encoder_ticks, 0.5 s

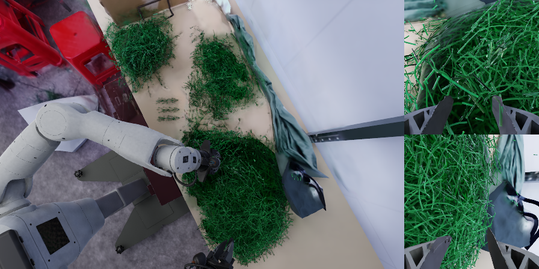R joints -16 5 17 -117 7 13 40, 481 -336 262, 73 18 -66, 67 1 75, 36. L joints -8 -75 14 -71 -119 41 22, 601 -78 213, 48 -37 -79, -60 -80 0, 38. Camera 565 -10 1029, 4 7 -100, 86 -51 0
1864,2102,2242,721,2128,2195,2503,36,1962,1198,2205,1238,692,2516,2302,38

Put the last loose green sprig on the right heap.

1864,2102,2242,721,2128,2195,2503,37,1983,1165,2234,1258,695,2478,2295,0
